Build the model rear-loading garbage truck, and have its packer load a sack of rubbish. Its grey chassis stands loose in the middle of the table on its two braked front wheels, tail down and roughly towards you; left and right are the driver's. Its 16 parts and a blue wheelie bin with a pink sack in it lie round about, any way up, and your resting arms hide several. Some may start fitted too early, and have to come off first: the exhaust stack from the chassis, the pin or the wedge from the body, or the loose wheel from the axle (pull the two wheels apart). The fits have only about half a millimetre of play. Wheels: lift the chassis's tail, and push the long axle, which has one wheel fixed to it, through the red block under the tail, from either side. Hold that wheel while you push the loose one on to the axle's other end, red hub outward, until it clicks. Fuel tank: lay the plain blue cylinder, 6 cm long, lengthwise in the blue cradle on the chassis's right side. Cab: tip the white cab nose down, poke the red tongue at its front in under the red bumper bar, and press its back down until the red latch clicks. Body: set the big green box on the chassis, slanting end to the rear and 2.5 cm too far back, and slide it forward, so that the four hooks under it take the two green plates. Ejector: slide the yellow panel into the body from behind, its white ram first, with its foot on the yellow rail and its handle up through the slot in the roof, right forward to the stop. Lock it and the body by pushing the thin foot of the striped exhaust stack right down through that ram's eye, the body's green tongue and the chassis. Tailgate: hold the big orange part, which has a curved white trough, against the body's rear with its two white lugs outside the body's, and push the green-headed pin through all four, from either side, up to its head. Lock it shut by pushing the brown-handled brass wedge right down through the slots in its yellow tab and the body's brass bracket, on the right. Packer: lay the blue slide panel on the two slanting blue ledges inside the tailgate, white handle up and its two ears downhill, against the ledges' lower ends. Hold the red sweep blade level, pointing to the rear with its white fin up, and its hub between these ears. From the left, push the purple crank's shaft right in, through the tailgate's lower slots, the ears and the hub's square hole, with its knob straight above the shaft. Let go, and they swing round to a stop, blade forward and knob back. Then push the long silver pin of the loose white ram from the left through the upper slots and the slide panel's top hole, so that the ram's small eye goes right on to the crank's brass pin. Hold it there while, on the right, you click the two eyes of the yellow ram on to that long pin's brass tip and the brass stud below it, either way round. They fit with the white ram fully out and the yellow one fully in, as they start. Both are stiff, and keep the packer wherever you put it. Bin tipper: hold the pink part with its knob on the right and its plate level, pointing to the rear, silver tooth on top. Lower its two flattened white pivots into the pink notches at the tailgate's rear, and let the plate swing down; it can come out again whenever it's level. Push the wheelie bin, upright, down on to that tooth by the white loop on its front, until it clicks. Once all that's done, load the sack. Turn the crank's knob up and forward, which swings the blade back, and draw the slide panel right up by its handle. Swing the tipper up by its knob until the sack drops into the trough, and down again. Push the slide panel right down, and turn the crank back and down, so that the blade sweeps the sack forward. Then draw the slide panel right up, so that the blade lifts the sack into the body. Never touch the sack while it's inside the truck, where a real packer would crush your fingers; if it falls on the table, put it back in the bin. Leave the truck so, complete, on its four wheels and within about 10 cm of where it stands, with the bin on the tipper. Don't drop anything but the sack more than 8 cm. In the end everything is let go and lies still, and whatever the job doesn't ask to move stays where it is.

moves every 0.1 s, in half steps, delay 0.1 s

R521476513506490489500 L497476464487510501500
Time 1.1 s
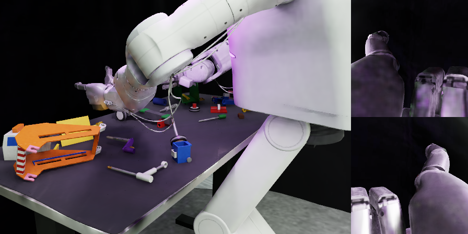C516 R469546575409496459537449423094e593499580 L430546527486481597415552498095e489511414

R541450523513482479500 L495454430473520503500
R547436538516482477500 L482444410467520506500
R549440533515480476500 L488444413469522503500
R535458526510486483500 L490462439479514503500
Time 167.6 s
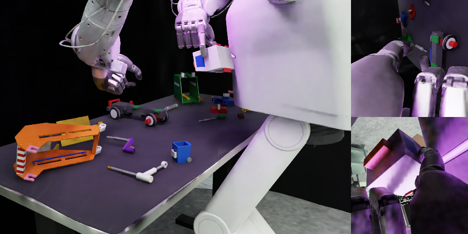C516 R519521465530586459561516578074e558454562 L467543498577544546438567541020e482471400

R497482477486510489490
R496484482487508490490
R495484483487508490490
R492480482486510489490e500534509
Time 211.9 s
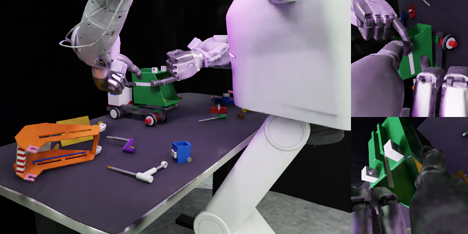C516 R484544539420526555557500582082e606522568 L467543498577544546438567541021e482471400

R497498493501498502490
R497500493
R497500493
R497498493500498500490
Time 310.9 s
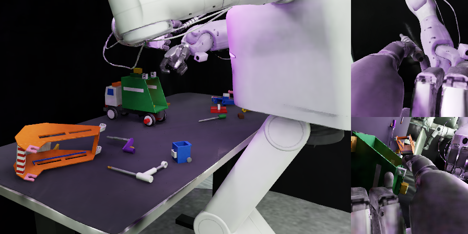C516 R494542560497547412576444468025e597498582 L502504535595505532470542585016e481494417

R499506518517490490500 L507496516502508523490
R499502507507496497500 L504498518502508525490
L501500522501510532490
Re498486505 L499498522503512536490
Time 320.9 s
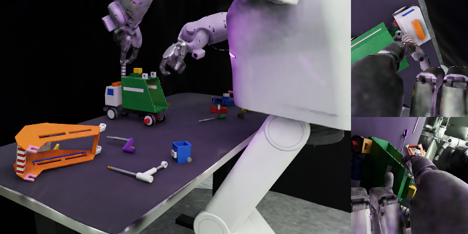C516 R494543562503554416576444467025e592486584 L449534553451587512520498598016e488457459

Le496508495
Le496508495
hold
hold
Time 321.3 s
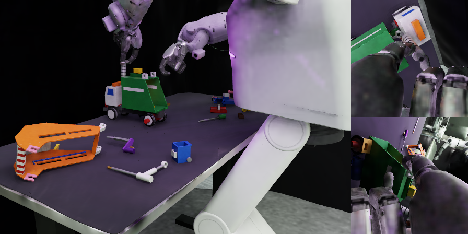C516 R494543562503554416576444467025e592486584 L449535553451586512520498598016e488458459

hold
hold
hold
hold
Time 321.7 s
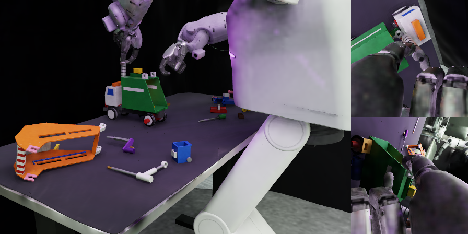C516 R494543562503554416576444467025e592486584 L449535553451586512520498598016e488458459

L502504499499498498490
L502506499
L502506499500498496490
L503506501502498495490
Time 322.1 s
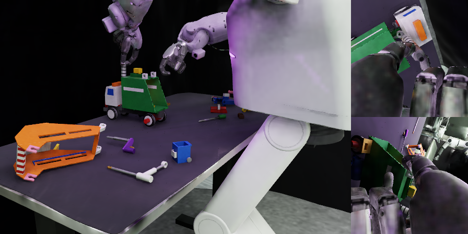C516 R494543562503554416576444467025e592486584 L449536553453587511519498598016e488458458

L502506499
L500506500
L501506502501500497490
L501508502
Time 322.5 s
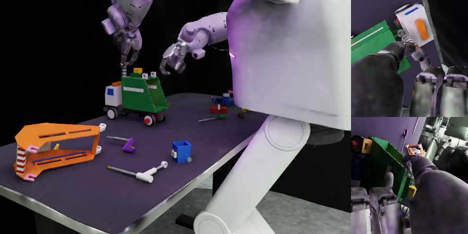C516 R494543562503554416576444467025e592486584 L449537553454588511519497598016e487459458

L500508500
L500506500
L500506500
L500506500
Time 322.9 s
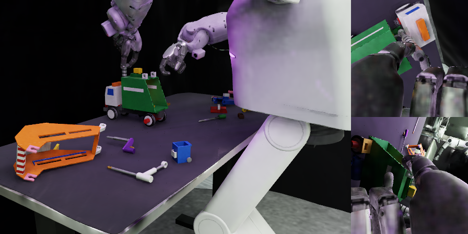C516 R494543562503554416576444467025e592486584 L449538553455588512519497598016e487460459

L501508502
L501506502
hold
hold
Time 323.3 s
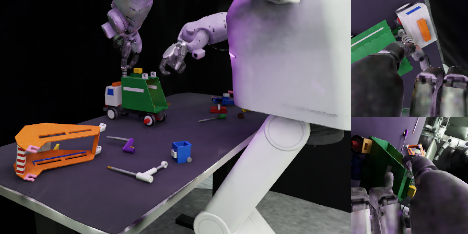C516 R494543562503554416576444467025e592486584 L449539553455588512519497598016e487461459

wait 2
L500504500
L500506500
L500508500
L500508500
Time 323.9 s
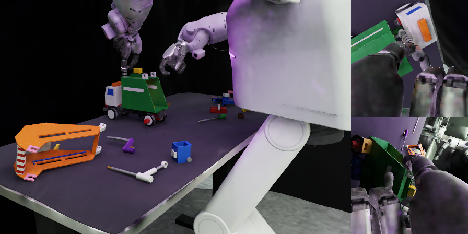C516 R494543562503554416576444467025e592486584 L449540553455588512519497598016e487462459

L500508500
L500506500
L500506500
L500506500
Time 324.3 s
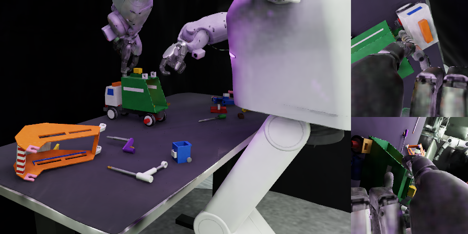C516 R494543562503554416576444467025e592486584 L449542553455588512519497598016e487462459

L500508500
L500508500
L500508500
L500506500
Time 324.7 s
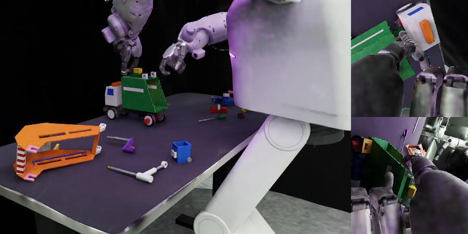C516 R494543562503554416576444467025e592486584 L449544553455588512519497598016e487463460

L500506500
L500508500
L500508500e496514495
L500506500e496512495
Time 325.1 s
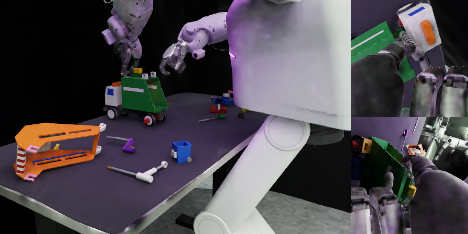C516 R494543562503554416576444467025e592486584 L449545553454588512519497598016e487465460

L499508498
L500508500
L500508500
L500506500
